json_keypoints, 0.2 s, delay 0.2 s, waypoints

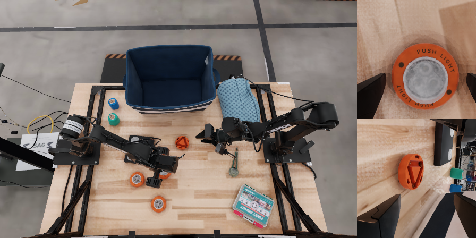R 34 -91 93, 8 85 -52, 5 52 85, 53. L -97 88 25, -6 -25 -97, -97 24 0, 79. Camera -301 9 1037, 42 0 -91, -1 -100 -1
{"right": {"points": [25.5, -192.4, 156.2, 32.5, -109.7, 62.0, 36.5, -71.5, 124.4]}, "left": {"points": [-89.4, 118.7, 140.9, -144.8, 100.0, 25.0, -48.8, 76.3, 25.2]}}

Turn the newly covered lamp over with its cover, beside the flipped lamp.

{"right": {"points": [20.8, -188.0, 160.2, 27.5, -104.7, 66.4, 31.5, -66.5, 130.0]}, "left": {"points": [-85.9, 131.4, 129.5, -134.3, 97.1, 18.3, -59.3, 78.5, 18.2]}}
